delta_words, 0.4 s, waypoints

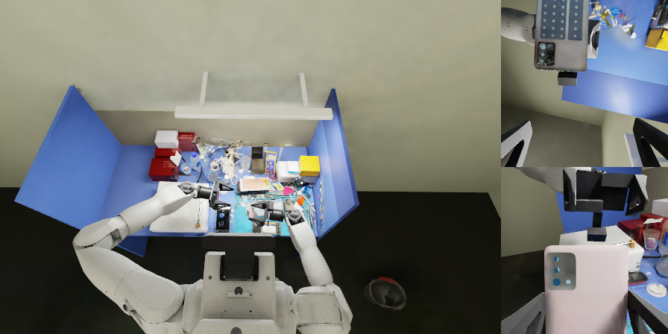R 18 1211 400, -99 4 14, 14 13 98, 71. L -89 1146 455, 99 8 -13, 12 18 98, 89. Camera 1404, 1 88 48, 100 -1 0

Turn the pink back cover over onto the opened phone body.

R right 31 down 28 near 9 ccw 3 tipright 18 close 5 L left 3 up 32 away 19 tipaway 1 ccw 1 tipleft 2 open 1
